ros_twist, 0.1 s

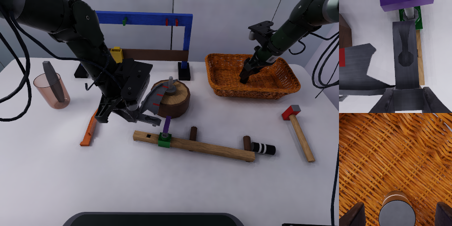R 500 -304 65, 27 20 -94, 61 -79 0, 59. L 278 61 94, -6 -33 -94, -97 24 -2, 24. Camera -19 -18 439, 65 -3 -76, 0 -100 3

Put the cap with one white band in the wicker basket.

right_twist: {linear: {x: -0.030, y: -0.020, z: 0.107}, angular: {x: 0.00, y: 0.00, z: 0.00}}
right_gripper: {position: 0.060}
left_twist: {linear: {x: 0.000, y: 0.000, z: 0.000}, angular: {x: 0.00, y: 0.00, z: 0.00}}
left_gripper: {position: 0.000}
